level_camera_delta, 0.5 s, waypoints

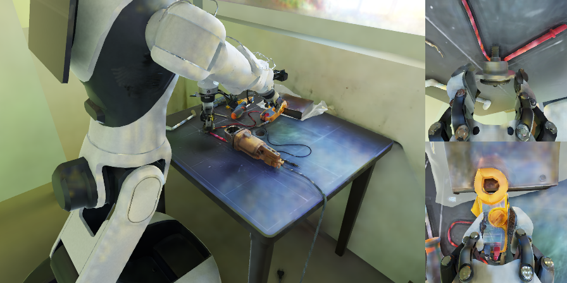R 284 592 1194, 46 76 46, 72 -1 -69, 36. L -20 613 1069, 0 100 0, 11 0 -99, 59. Camera 649, 0 55 84, 100 0 0

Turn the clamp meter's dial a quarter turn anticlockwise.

R499501498499500501501 L490450515500500500460
